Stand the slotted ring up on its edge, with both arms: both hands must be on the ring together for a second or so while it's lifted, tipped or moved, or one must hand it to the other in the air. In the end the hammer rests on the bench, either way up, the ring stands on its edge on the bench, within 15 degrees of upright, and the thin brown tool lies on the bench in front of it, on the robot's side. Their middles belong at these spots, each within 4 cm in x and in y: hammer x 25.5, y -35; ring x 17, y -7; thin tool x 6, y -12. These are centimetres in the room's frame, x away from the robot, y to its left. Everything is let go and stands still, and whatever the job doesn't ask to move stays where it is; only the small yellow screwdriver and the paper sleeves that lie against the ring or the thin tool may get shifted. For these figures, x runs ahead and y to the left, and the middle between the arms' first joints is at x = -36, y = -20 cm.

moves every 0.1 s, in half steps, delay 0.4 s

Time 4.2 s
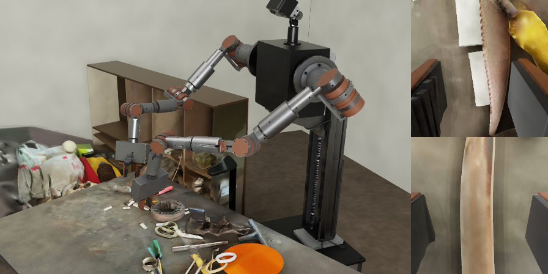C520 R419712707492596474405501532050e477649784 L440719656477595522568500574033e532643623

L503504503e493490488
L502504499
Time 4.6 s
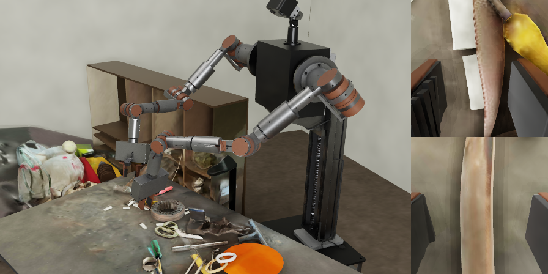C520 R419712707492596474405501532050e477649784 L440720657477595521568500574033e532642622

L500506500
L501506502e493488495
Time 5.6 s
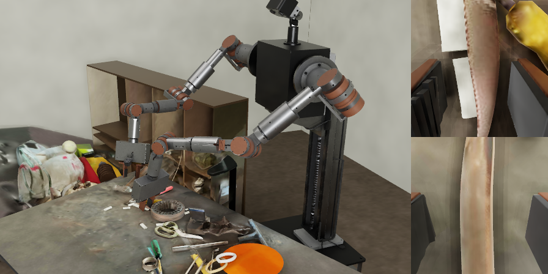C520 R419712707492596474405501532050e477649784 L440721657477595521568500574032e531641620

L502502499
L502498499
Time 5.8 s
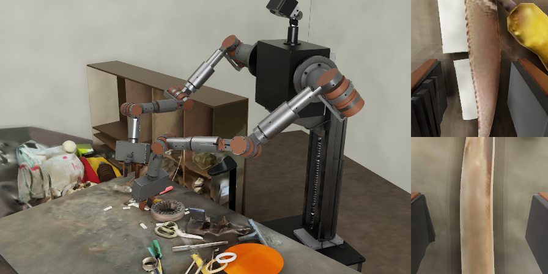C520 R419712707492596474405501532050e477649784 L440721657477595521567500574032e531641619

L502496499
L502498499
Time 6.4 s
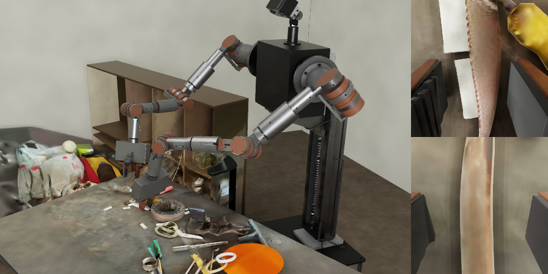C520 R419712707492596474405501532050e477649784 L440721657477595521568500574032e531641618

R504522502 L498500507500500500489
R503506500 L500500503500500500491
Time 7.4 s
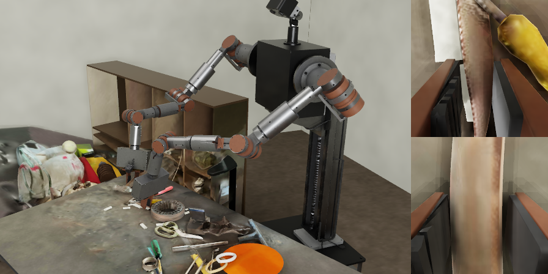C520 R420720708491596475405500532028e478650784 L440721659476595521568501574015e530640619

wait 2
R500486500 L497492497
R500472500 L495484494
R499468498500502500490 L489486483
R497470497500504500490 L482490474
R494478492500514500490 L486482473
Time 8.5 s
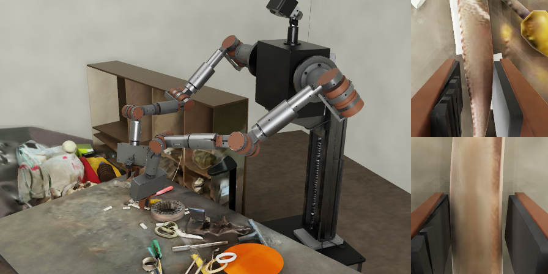C520 R419714708490597476407500537028e478649784 L438718655477595521567500574015e528637617

R496498483498528501490 L585474519e548562436
R497510487498518501490 L611496529503502500490
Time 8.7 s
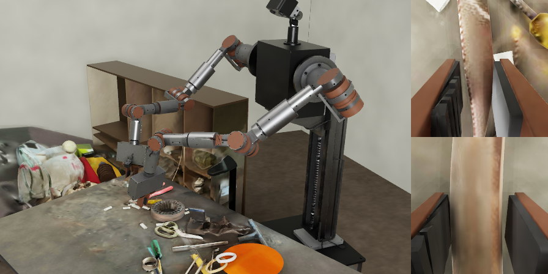C520 R419714707489597477410500544028e478649782 L438714654477595521567500574015e528636615

R498520494500510500490 L621502536
R499524498 L627506537501502502490
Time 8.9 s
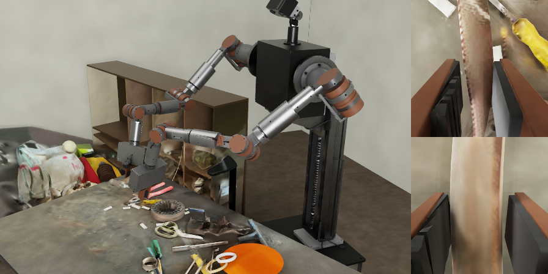C520 R419714706486597479416500554028e479648780 L441707653476595521567500574015e530639610

R502524499 L628504541
R500520500 L624508539503502500490e574570502
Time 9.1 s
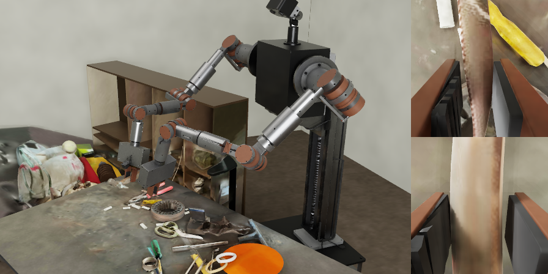C520 R418714703483596479422500563028e480648778 L454704657476594523568499574015e537648603

R500516500 L621512539e578572514
R500508500 L581544527
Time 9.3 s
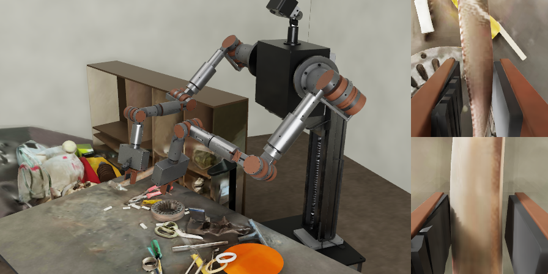C520 R418717704483597480423500564028e480648777 L463704660476594523568499574015e542653600

L542572517
L518564506
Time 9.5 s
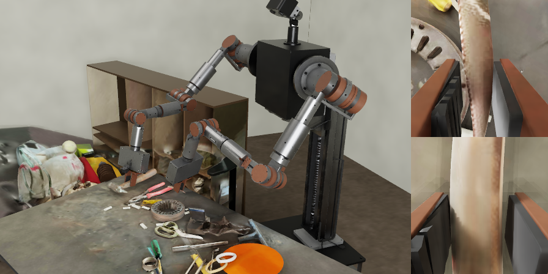C520 R418720703483597480424500565028e481648777 L480705664475594523568500573015e552662598

L510548502e531524513
L503534500e527520517
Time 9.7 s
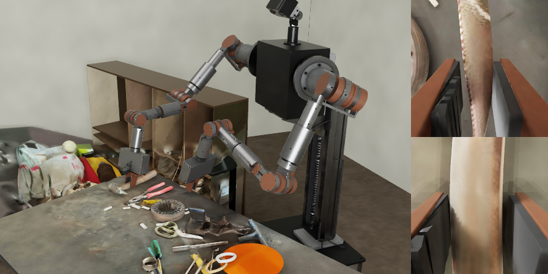C520 R418720703483597480424500565028e481648777 L487706667475594524568499573015e557667599

L504528505
L503514503
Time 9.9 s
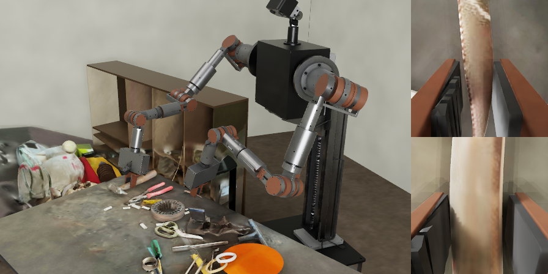C520 R418721703483596480424500565028e481648777 L490714668475594524568499574015e561670600

L504504502
hold
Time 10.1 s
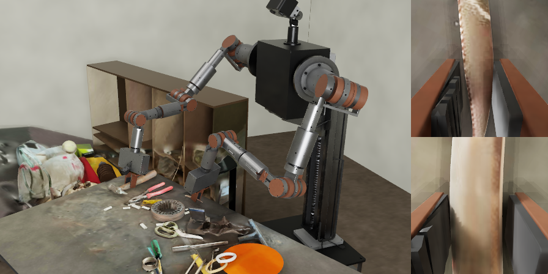C520 R418721703483596480424500565028e481648777 L491718667475594524568499573015e564672601

hold
hold
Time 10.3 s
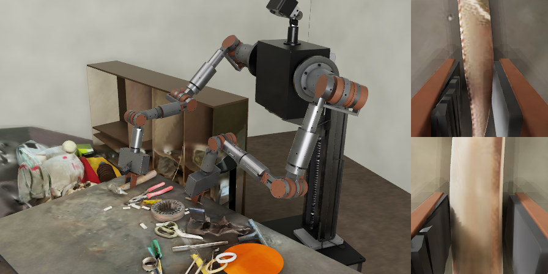C520 R418721703483596480424500565028e481648777 L491720668476594524568499573015e565673602

R500500500500500500521 L501500502501502502516
R500500500500500500521 L501500502501502502516
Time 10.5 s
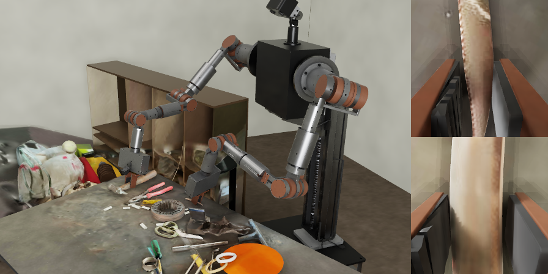C520 R418721703483596480424500565028e481648777 L491721668476594524568499573015e565673602

R500500500500500500513 L501502502500500500507
hold
hold
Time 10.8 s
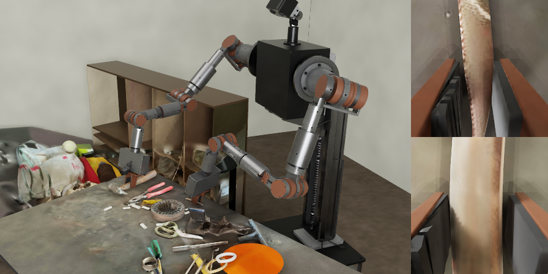C520 R418721703483596480424500565031e481648777 L491721668476594524568499573019e566673602

hold
hold
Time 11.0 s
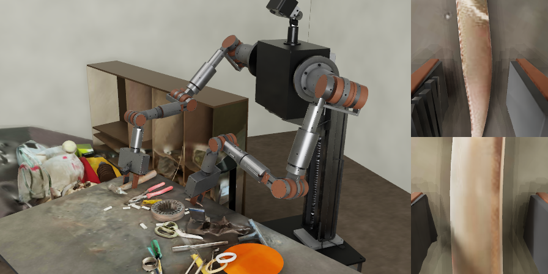C520 R418720703483596480424500564048e481648777 L491720668475594524568499573031e566673602

hold
R500478500 L500480500
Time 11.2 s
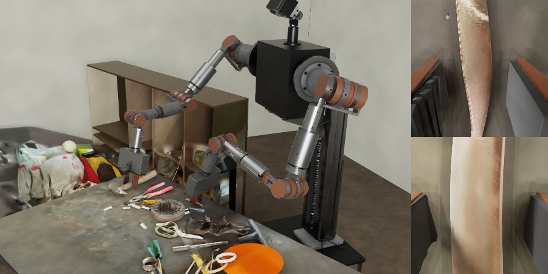C520 R418720703483596480424500564048e481648777 L491721668475594524568499573031e566673602

R500456500 L500462500
R503432497497500500500 L497436500500500500521
R509420495493500498500 L497416500500500500521
R534426485477498490512 L467436481496510498507e452470508
R558436479463494483512 L436466462491518495500e436452500
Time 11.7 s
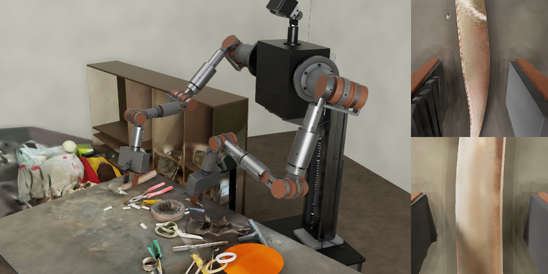C520 R418716703483596480423500564048e481648777 L491717668475594524568499573031e564672602

R587452474450492473500 L414488444487520490500
R606458466438492468500 L402500435484526490500
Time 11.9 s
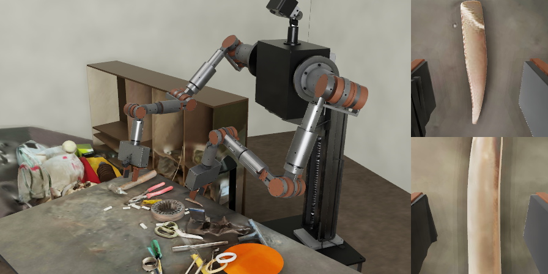C520 R419707702484596477423502564048e480648778 L491709667476594524568499573052e561670602

R603466469441492468500 L397502432484526490500
R596470472446492471500 L399502435484526490500
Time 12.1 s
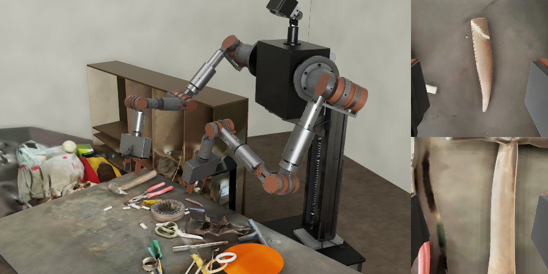C520 R425699699490593464422516561060e482653782 L485705664479595522573500568052e555665602

R569478481461496480500 L410500442485522491500
R547490488476498486500 L420500449488520492500
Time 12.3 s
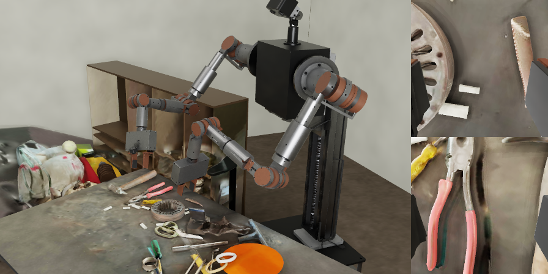C520 R437694695503582443424538552060e487660786 L475706657486597518580500560052e546657602

R521496494489498493500 L444500465492514493500
R506500498 L461496477495508497500
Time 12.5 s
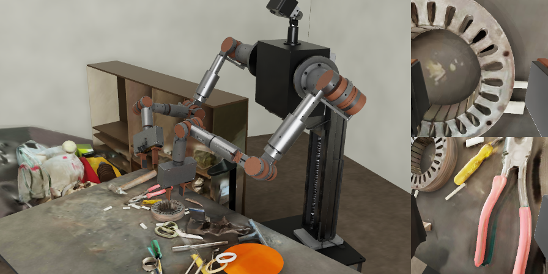C520 R447690692513568428427556540060e494666789 L465707650492599513586500551052e538648603

L483498491
L494498499
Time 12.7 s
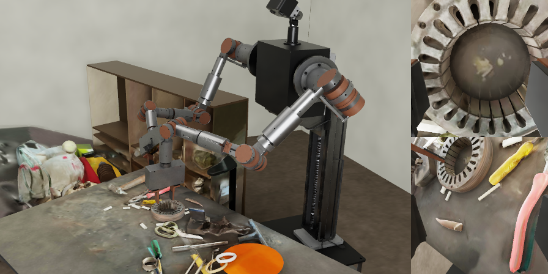C520 R451689691516562423430562535060e498669790 L459708645495599510589500546052e532641605

hold
hold
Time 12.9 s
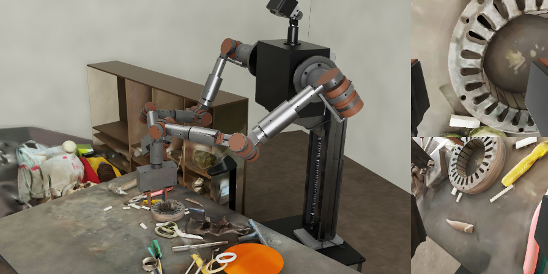C520 R452688690518559422431564533060e499670790 L453708642497600508591499542052e528634609

hold
hold
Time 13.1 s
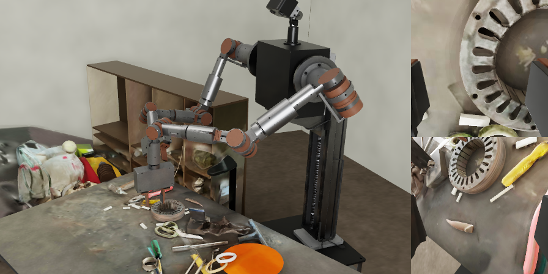C520 R452688690518559422430564533060e499670790 L452708641498600507591499540052e527632611

L503518503
L504536505498498501500
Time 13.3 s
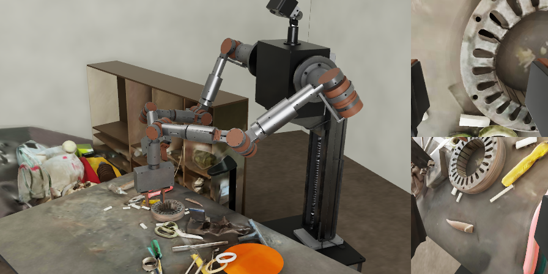C520 R452688690518559422430564533060e499670790 L452708641498600507591499540052e526632611

L505546503
L504548502
L503544500
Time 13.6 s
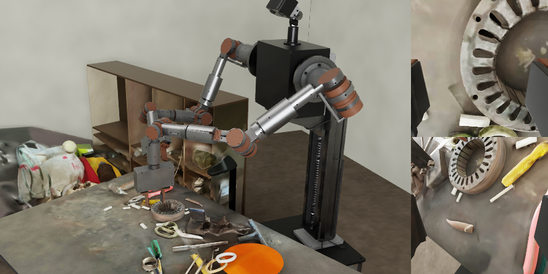C520 R452688690518559422430564533060e499670790 L451708642497600508591499541052e527632611

L502540499
L500522500
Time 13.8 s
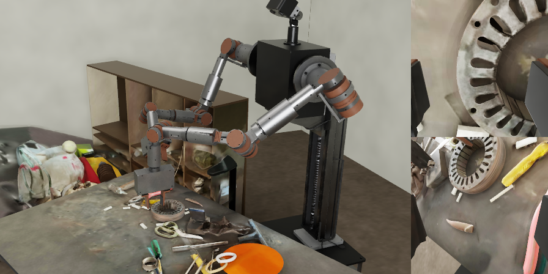C520 R452688690518559422430564533060e499670790 L452713642497600507591500542052e527634612

L501506502
L500500500500502500460
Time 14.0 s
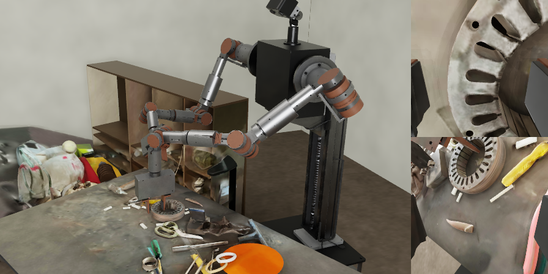C520 R452688690518559422430564533060e499670790 L452717642497600507591500542052e527634614

L500500500500500500460
L500500500500498500466
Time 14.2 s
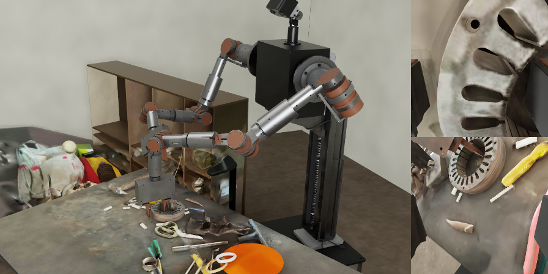C520 R452688690518559422430564533060e499670790 L452721642498600507591499542052e527635615

L500500500500500500467
L500500500500500500467
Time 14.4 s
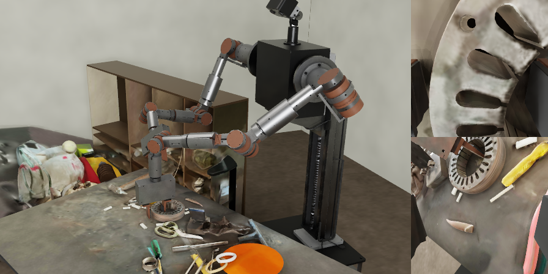C520 R452688690518559422430564533060e499670790 L452721642498600507591499541035e527635615

L500500500500500500467
hold
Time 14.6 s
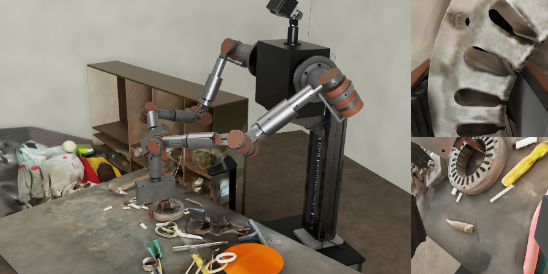C520 R452688690518559422430564533060e499670790 L452721642497600507591499541033e527635615

hold
hold
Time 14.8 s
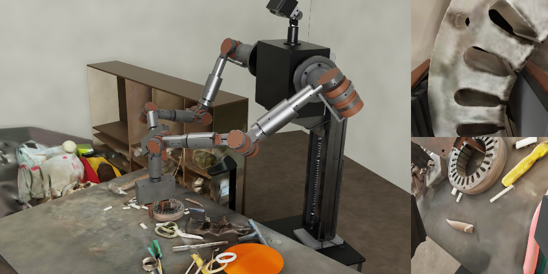C520 R452688690518559422430564533060e499670790 L452721642497600507591499541033e527635615

hold
L500480500
L500460500
L499450498504496505490
L502450499506494508490
L509460495519480521490
L515468493532468531490
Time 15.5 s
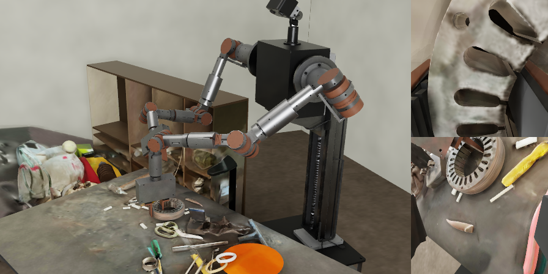C520 R452688690518559422430564533060e499670790 L453719642498600507591500541033e528635614

R509494485 L522476485536462535490
R516488469 L523474484538458538490
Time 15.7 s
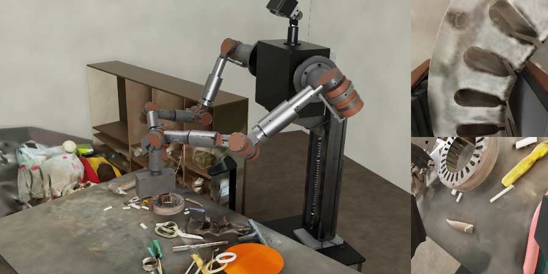C520 R452688690518559422430564533060e499670790 L452713642495600508591501542033e529637610

R527482448 L524472488541460539490
R533476433 L527474486540460537490
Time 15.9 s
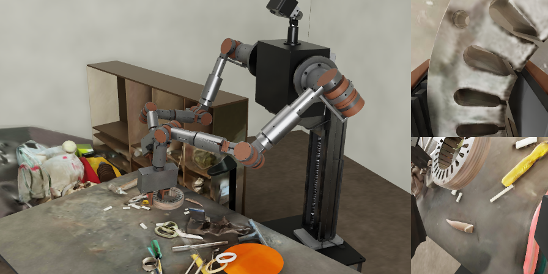C520 R452688690518559422430564533060e499670790 L453708643485597517586505551033e535644601

R537474427497500500500 L524478488538462534490
R536474430 L522480490534466529490e623576542
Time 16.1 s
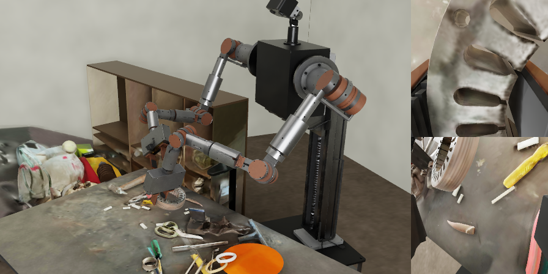C520 R453688688518559421431564533060e500670788 L455705642468591526576508564033e547655592

R529480446 L518488493523474520490e587552545
R520484461 L513494497516482513490
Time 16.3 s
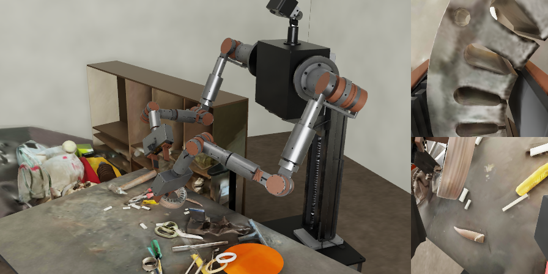C520 R457685681517559421430564533060e501668783 L457701640447577534561507579033e565667589

R511492481e492494499 L507496499508492507490
R503498495e489500509
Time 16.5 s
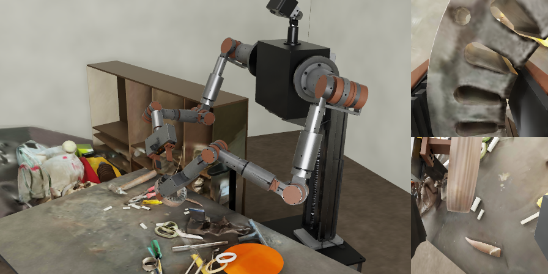C520 R461682673517558421431564532060e503666779 L459698639434566536550503586033e577675591

hold
hold
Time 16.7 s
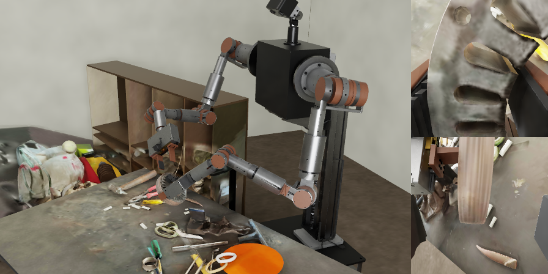C520 R463681669517558421431564532060e504665777 L461698638428561535544501590033e584678595

hold
hold
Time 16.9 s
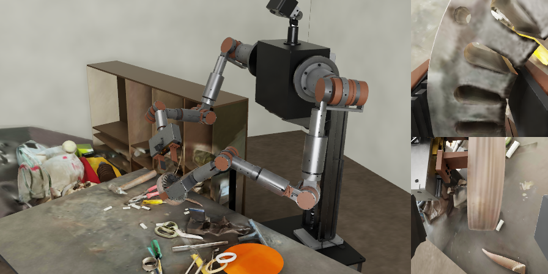C520 R464680668518558421430564532060e503665776 L461698638428560534543501590033e585679596

R503512485
R506524469
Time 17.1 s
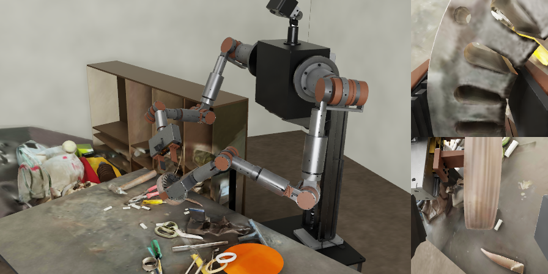C520 R464680668518558421430564532060e503665777 L461698638428560534543500590033e585679596

R512532457
R514536450
R512530457e490486490
R509522467e485488497
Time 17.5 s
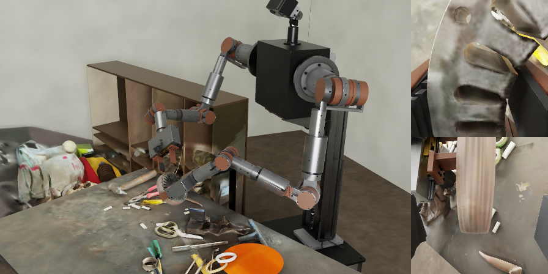C520 R464683665517558421431564532060e503664775 L461698638428560534543500590033e585679596

R502512486500500500485
R502504496499500498485
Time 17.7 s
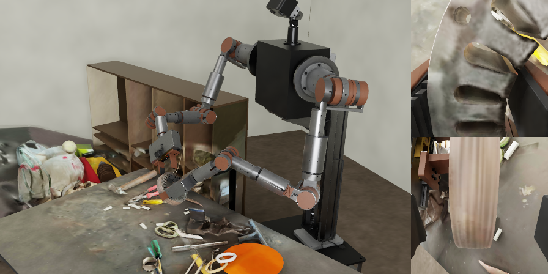C520 R465687660517558421431564533060e504663773 L461698638428560534543500590033e585679596

R502500499499500498494
hold
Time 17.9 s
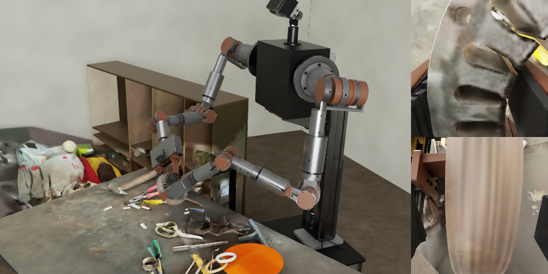C520 R466689656517558421431565532060e503662772 L461698638428560534543500590033e585679596

hold
hold
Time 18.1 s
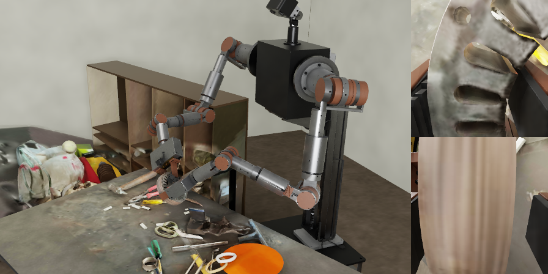C520 R466690656518558421431565532046e502661772 L461698638428560534543500590033e585679596

hold
R500500500500500500460
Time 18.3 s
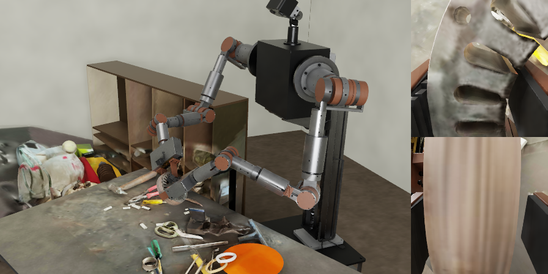C520 R466690656518558421431565532045e502661772 L461698638428560534543500590033e585679596

R500500500500500500460
R500500500501500502470
R500500500501498502470
